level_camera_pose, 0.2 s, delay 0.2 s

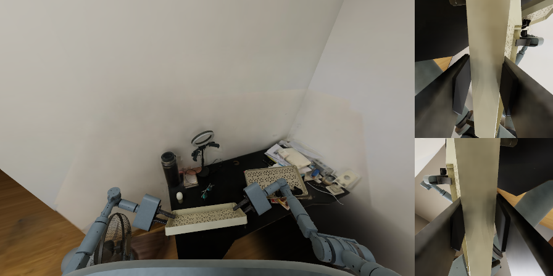R 156 747 369, -87 30 -39, 48 66 -57, 28. L -190 747 326, 94 30 -17, 33 -66 67, 28. Base. Camera 875, 0 57 82, 100 1 0
R539687342413530461548566443028 L452687332594530483533434567028 B500500500

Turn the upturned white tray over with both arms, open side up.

R540691349418549470556579475024 L453691338587548491548421538025
